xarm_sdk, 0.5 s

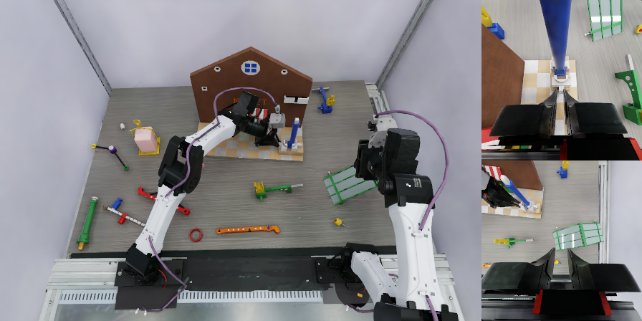R 244 -320 235, 76 -1 -65, 0 -100 1, 26. L 435 -113 56, -9 -88 -48, -100 10 0, 11. Camera -162 7 966, 50 1 -87, -1 -100 -2
right.set_servo_cartesian([243.6, -319.6, 235.1, 179.0, -49.4, 0.9])
right.set_gripper_position(256)
left.set_servo_cartesian([434.8, -112.8, 55.9, 179.9, -61.6, -95.6])
left.set_gripper_position(104)

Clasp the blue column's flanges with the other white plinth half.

right.set_servo_cartesian([243.5, -319.5, 235.2, 179.1, -49.5, 1.0])
left.set_servo_cartesian([435.1, -114.4, 59.5, 180.5, -62.0, -96.6])
left.set_gripper_position(253)
